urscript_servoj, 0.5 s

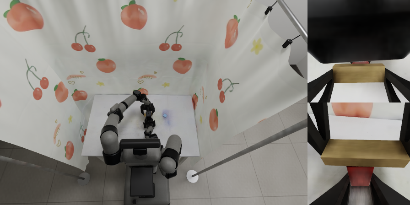R joints 36 11 -24 -116 -10 12 11, 412 -24 24, 92 16 -36, 17 -99 0, 28. L joints -51 2 -59 -46 -34 -52 -78, 423 -26 81, -30 -4 -95, -12 99 -1, 71. Camera -199 -46 1370, 50 -2 -87, -2 -100 1
servoj([0.6257, 0.1958, -0.4246, -2.0186, -0.1802, 0.2021, 0.1965]) # right
rq_move(174) # right
servoj([-0.8839, 0.0262, -1.0262, -0.7966, -0.5868, -0.9045, -1.3579]) # left
rq_move(53) # left

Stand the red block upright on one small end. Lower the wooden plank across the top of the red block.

servoj([0.6268, 0.1984, -0.4252, -2.0213, -0.1819, 0.2171, 0.1989]) # right
rq_move(206) # right
servoj([-0.8654, 0.0246, -1.0223, -0.7750, -0.6169, -0.9096, -1.3401]) # left
rq_move(84) # left
